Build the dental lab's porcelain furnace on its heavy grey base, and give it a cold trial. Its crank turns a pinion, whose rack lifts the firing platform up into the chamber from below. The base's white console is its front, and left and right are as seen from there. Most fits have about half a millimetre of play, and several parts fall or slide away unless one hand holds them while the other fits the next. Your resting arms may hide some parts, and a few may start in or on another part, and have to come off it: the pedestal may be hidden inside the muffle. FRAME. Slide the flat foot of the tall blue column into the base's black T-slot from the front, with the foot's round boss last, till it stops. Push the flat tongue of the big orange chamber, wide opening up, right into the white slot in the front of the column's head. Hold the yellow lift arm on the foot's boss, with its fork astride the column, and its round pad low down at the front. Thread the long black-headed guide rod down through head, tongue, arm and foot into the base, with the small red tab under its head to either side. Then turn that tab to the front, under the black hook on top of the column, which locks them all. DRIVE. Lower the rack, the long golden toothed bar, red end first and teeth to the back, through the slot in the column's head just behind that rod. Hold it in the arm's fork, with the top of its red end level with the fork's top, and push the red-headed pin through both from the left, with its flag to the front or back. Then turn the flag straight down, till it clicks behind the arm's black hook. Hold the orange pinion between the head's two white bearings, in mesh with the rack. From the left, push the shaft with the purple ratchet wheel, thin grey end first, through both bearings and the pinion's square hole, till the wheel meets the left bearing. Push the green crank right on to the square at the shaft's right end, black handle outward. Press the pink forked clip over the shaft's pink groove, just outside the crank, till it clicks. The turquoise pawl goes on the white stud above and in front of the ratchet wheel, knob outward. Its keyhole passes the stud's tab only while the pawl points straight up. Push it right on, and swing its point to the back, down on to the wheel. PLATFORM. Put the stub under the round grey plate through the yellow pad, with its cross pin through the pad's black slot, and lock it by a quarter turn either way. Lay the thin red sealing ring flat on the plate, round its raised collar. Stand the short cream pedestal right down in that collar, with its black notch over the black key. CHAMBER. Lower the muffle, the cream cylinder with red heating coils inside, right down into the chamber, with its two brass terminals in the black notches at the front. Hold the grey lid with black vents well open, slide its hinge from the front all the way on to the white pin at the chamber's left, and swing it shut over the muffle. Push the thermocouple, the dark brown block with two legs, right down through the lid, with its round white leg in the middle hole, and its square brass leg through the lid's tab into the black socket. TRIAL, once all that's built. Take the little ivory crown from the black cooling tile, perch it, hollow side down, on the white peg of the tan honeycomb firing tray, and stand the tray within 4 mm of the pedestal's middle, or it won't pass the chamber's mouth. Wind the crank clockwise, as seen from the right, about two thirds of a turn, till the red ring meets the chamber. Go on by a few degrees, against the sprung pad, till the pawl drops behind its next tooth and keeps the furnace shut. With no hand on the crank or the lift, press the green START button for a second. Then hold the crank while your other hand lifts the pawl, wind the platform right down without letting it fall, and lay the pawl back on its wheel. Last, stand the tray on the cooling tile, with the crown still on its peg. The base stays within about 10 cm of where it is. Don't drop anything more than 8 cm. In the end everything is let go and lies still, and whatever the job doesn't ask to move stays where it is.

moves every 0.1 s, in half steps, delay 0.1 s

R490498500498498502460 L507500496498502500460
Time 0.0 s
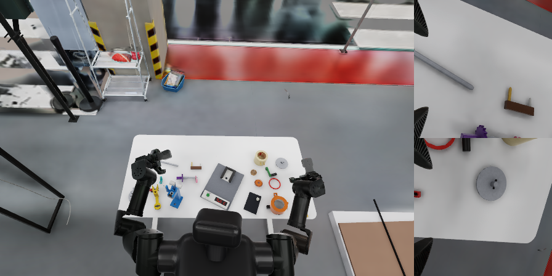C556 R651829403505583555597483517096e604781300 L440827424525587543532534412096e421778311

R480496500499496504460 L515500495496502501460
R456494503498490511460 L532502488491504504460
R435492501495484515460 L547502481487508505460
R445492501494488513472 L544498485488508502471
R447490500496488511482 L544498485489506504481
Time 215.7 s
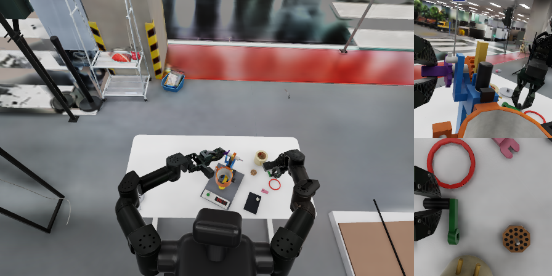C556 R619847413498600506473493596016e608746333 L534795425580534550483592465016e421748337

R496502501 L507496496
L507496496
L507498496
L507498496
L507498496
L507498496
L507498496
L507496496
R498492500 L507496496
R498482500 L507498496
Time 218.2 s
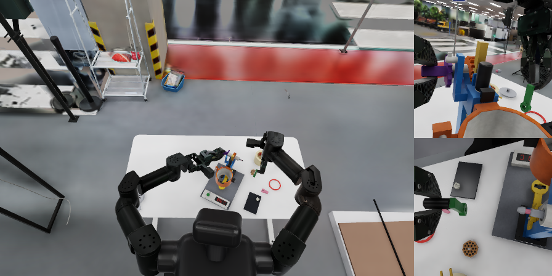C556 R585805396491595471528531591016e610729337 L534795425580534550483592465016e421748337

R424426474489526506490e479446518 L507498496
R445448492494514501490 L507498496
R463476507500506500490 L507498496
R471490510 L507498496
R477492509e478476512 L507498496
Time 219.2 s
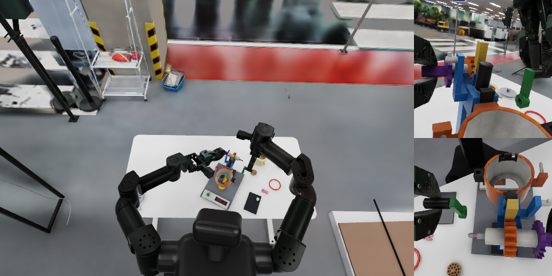C556 R566792393483592466542539582016e601718343 L534795425580534550483592465016e421748337

R489494504e485472505 L507498496
R498490509 L507498496
R501494506 L507498496
R501496504 L507498496
R501496504 L507498496
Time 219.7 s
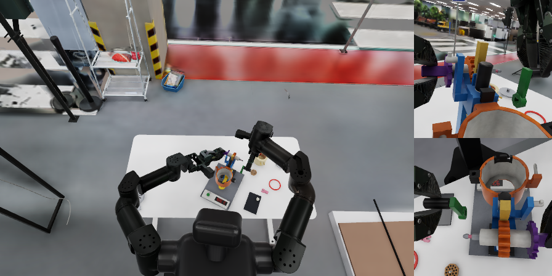C556 R564791394482592465542539582016e598715344 L534795425580534550483592465016e421748337

R501496504 L507498496
L507498496
L507498496
L507498496
L507498496
R503496505 L507496496
R506494509504500497490 L507496496
R509488515507500496490 L507498496
R510484518509500496490 L507498496
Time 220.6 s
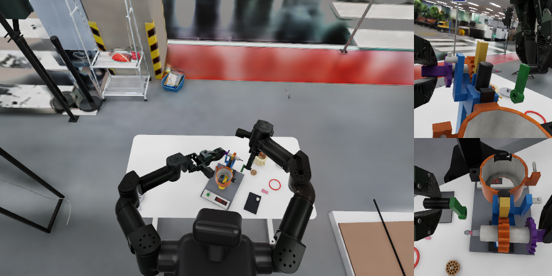C556 R565790396483593467543537583017e598714344 L534795425580534550483592465016e421748337

R512482522509502494490e498472498 L507498496
R511482522509500494490e496470499 L507498496
R512480522511500494490 L507498496
R512482520509500496490 L507498496
R512482520509500496490 L507498496
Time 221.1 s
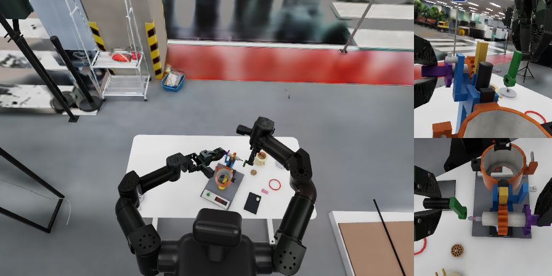C556 R567786401487596475544528585017e598709343 L534795425580534550483592465016e421748337

R512482522509500494490 L507498496
R509488513505500497490 L507498496
R503496504 L507498496
L507498496
L507496496
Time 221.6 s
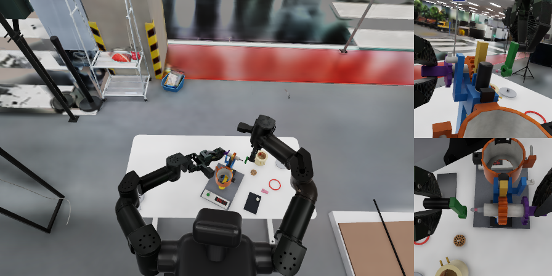C556 R569784404490597480545522586017e598708343 L534795425580534550483592465016e421748337

L507498496
L507498496
L507498496
L507498496
R498500500 L507498496
R496500499 L507498496
R492500500500500502490 L507498496
R487498498 L507498496
R488500500 L507498496
R488502502 L507498496
R486502503 L507498496
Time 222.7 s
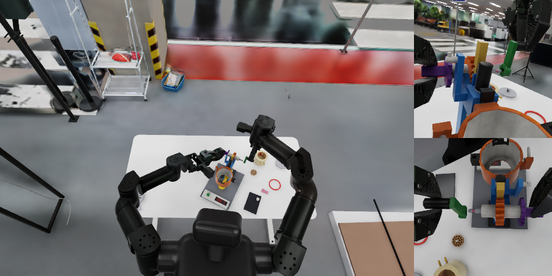C556 R568783405489598481545522587017e597707343 L534795425580534550483592465016e421748337

R486500503 L507496496
R489500504 L507498496
R489500504e485490505 L507498496
R486502503e484490503 L507498496
R500500500 L507498496
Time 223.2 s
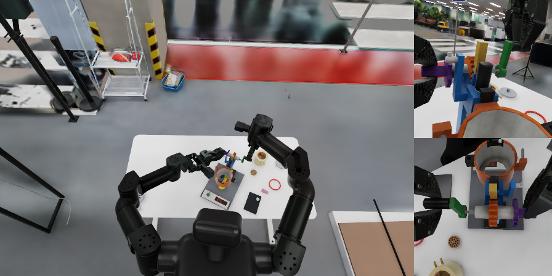C556 R565783405489597480545523586017e595707344 L534795425580534550483592465016e421748337

R500500500 L507496496
L507498496
L507498496
L507498496
L507498496
R500500502 L507496496
R503502505 L507498496
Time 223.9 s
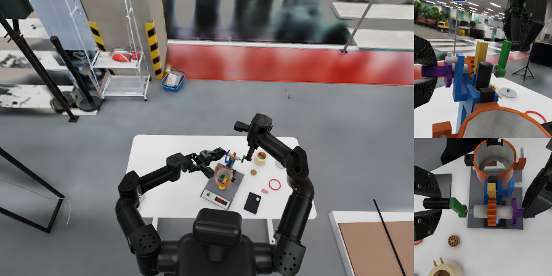C556 R565783406489597481545522587017e594706344 L534795425580534550483592465016e421748337

R504502509 L507498496
R505502513 L507496496
R504502509 L507498496
R504504509 L507498496
R504504511 L507496496
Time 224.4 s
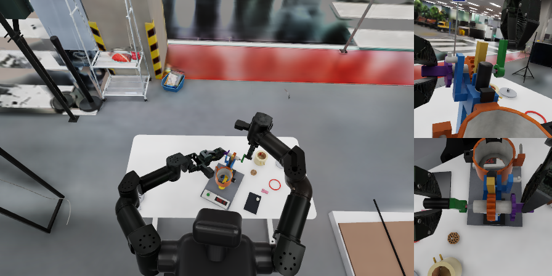C556 R566783408489597481545522587017e592707345 L534795425580534550483592465016e421748337

R504504509 L507496496
R504504509 L507498496
R504506509 L507498496
R502504508 L507498496
R499502504 L507498496
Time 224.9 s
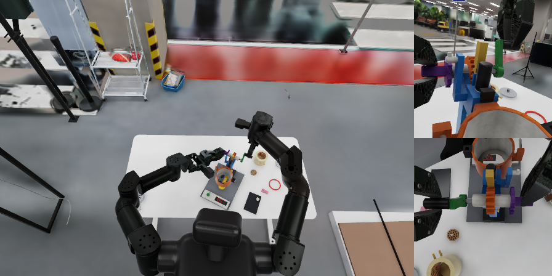C556 R566784411489597481545522587017e589708346 L534795425580534550483592465016e421748337

R499502504e490492502 L507496496
R499502504e490490502 L507496496
R496500503 L507498496
R494500501 L507498496
R492500502 L507498496
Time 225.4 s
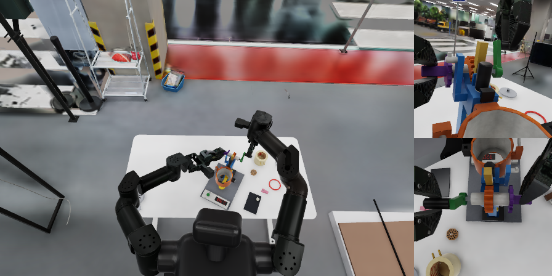C556 R566784412489597480545523586017e587708347 L534795425580534550483592465016e421748337

R491500504 L507498496
R491500504 L507498496
R493502504 L507498496
R495502503 L507498496
R494500501 L507498496
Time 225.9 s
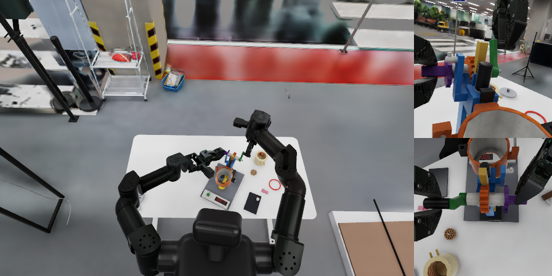C556 R564784413489598481545522587017e585708347 L534795425580534550483592465016e421748337

L507498496
L507498496
L507498496
L507498496
L507498496
L507498496
L507498496
L507498496
R500502500500500500514 L507498496
R500500500500500500512 L507498496
R500500500500500500510 L507498496
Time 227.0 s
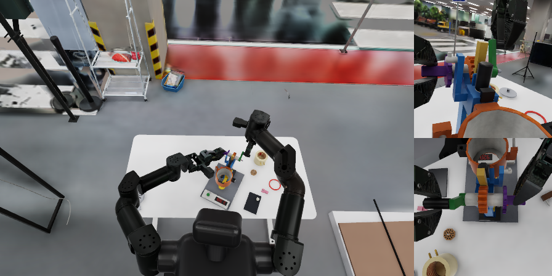C556 R564784413489597480545522587021e584708347 L534795425580534550483592465016e421748337

L507498496
L507498496
L507498496
L507498496
L507498496
L507498496
L507498496
R500490502500500500510 L507498496
R503480504500500500510 L507498496
R514452507500500500508 L507498496
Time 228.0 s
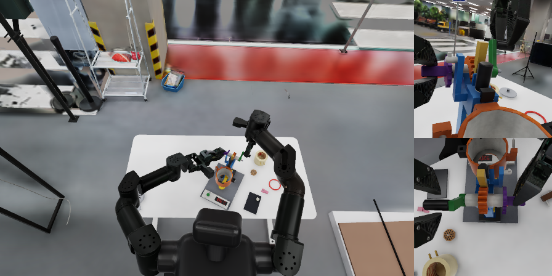C556 R563783413489597480545523586032e585708347 L534795425580534550483592465016e421748337

R524432509 L507496496
R540468494499502496500 L507498496
R548516474497504495500 L507498496
R555540461493504495500 L507498496
R549542460495500495500 L507498496
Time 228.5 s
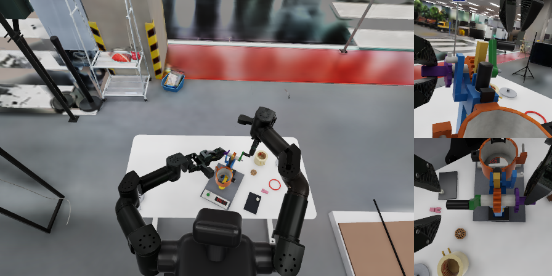C556 R571778410491597478546524586038e589704345 L534795425580534550483592465016e421748337

R543548461497498495500 L507496496
R539550460499498494500 L507498496
R540556464502494491500 L507498496
R536562464504490489500 L507496496
R532564465506488487500 L507498496
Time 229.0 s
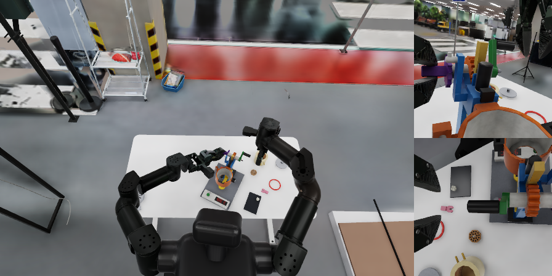C556 R581790402498598479544520587038e601706341 L534795425580534550483592465016e421748337

R530564468507492495500 L507498496
R529566470508496500500 L507498496
R531564469509498504500 L507498496
R530562466508504509500 L507498496
R531560463506510511500 L507498496
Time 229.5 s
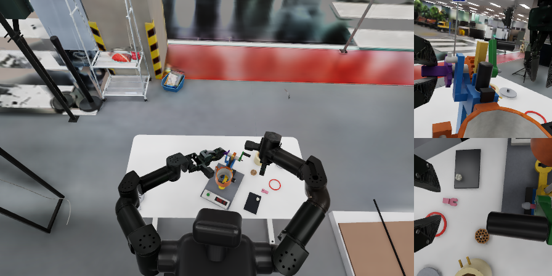C556 R589806395502599488540511591038e613712335 L534795425580534550483592465016e421748337

R533560461506514511500 L507498496
R531562463505512507500 L507498496
R532564467507512503500 L507498496
R529560470506510501500 L507498496
R518538476502506502500 L507496496
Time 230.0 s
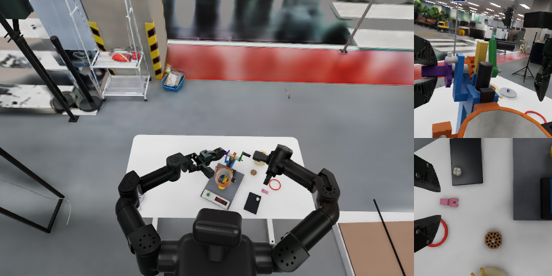C556 R597821388496600496548506588038e624720326 L534795425580534550483592465016e421748337

R513532483502504500500 L507496496
R510532490504502497500 L507498496
R511532484502502498500 L507498496
R509526486502502498500 L507498496
R508520488 L507498496
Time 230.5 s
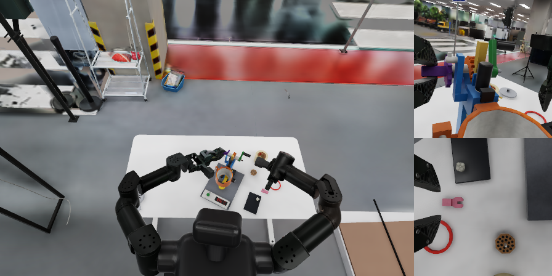C556 R600828385497600498550503586038e626724322 L534795425580534550483592465016e421748337

R504516491500502498500 L507498496
R505514493e505518493 L507498496
R505514493502500498500e504518491 L507498496
R504518491 L507498496
R504516491502502500500 L507496496
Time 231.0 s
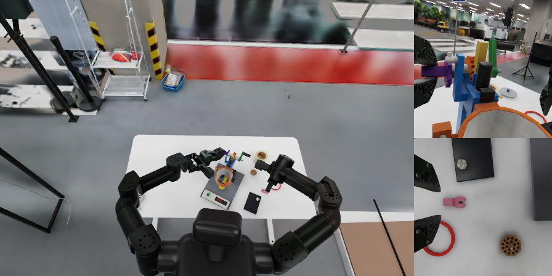C556 R602832384499600500551501586038e627728321 L534795425580534550483592465016e421748337

R503508495 L507496496
R501504496 L507498496
L507498496
L507498496
L507498496
L507498496
L507496496
L507498495
R500518498 L507498496
R499536496 L507498496
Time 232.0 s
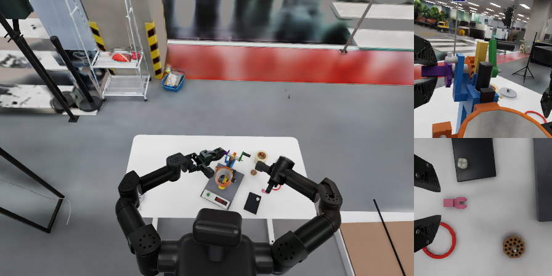C556 R602835383499600501552500585038e628729320 L534795425580534550483592465016e421748337

R499542494 L507498496
R499536496498498498500 L507498496
R500528498 L507498495
R500524498 L507498496
R502522498 L507498496
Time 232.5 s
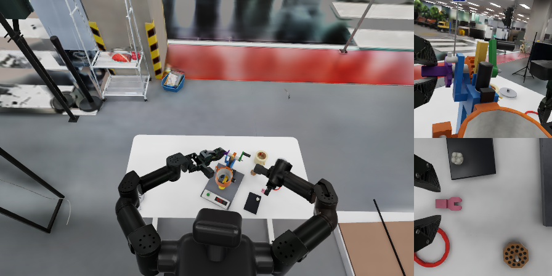C556 R602842383500600500551500586038e626732321 L534795425580534550483592465016e421748337

R502518498 L507498495
R502516498 L507498496
R502516500 L507498496
R502518500 L507496496
R502512498 L507498496
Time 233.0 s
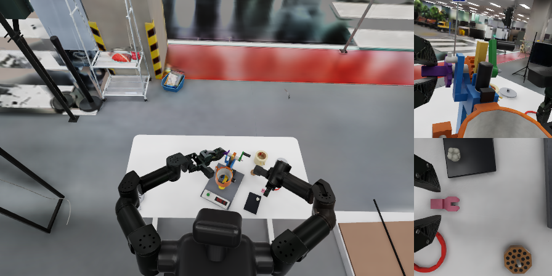C556 R602847383500600500551500586038e625734322 L534795425580534550483592465016e421748337

R502506498 L507498496
L507498495
L507498495
L507498496
L507496496
L507498496
L507498496
L507498496
R500500500500500500463 L507498495
R500500500500500500463 L507496495
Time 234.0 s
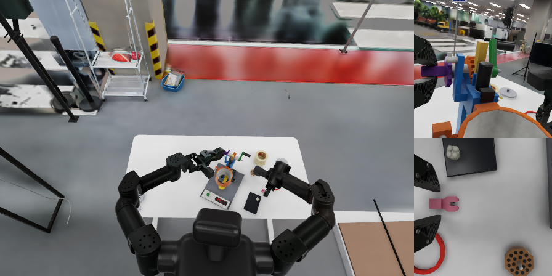C556 R602848382500600500551500586033e625735322 L534795425580534550483592465016e421748337

R500500500500500500473 L507498496
R499502496500500500486 L507498496
R500502498500500500486 L507498496
R502502498500500500486 L507498496
L507498495
L507498495
L507498496
L507496496
L507498496
L507498496
L507498495
L507496495
R500492498 L507496496
R500480498 L507498496
R495454507501500506490 L507498496
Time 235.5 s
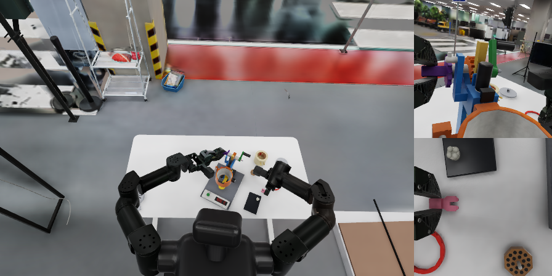C556 R602847382500600500551500586015e625734322 L534795425580534550483592465016e421748337

R487432517504500511490 L507498496
R476442531511500522490 L507498496
R461462540514500532490 L507496495
R465474538513502534490 L507496495
R466476535512502532490 L507498496
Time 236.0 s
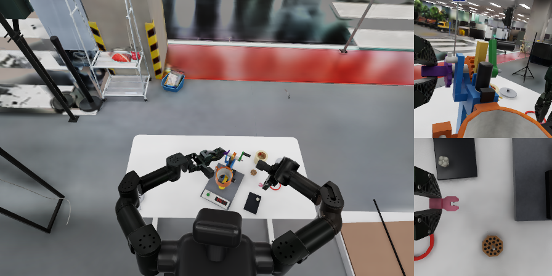C556 R595836388482598507550503587015e630731317 L534795425580534550483592465016e421748337

R468474535514502532490 L507498496
R467472531515502534490 L507498496
R470470524515504534490 L507498496
R470470522514504532490 L507498496
R467470519512504532490 L507498495
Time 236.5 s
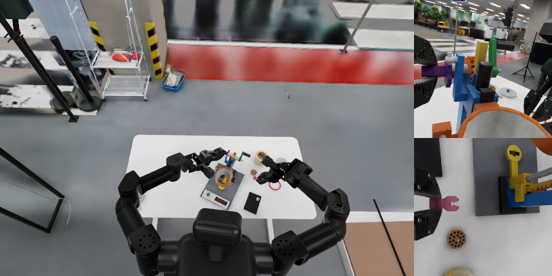C556 R585829396453586519548507587015e633733311 L534795425580534550483592465016e421748337

R463470518513504534490e508522476 L507496495
R464472515513504534490e506526478 L507498496
R466476513511504535490 L507498496
R471478516512504532490 L507498496
R474480522514504532490 L507498496
